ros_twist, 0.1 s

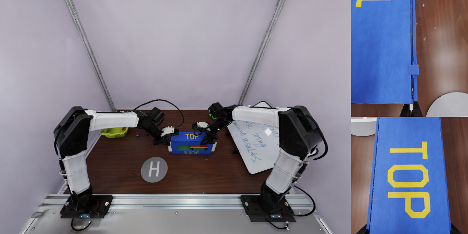R 300 -148 107, 0 57 -82, 100 -1 -1, 75. L 271 46 97, -2 -57 -82, -100 3 1, 2. Camera -171 0 651, 78 1 -63, 0 -100 -1

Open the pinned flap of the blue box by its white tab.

right_twist: {linear: {x: 0.000, y: 0.000, z: 0.000}, angular: {x: 0.00, y: 0.00, z: 0.00}}
right_gripper: {position: 0.069}
left_twist: {linear: {x: 0.017, y: 0.036, z: -0.003}, angular: {x: 0.02, y: 0.01, z: -0.62}}
left_gripper: {position: 0.000}
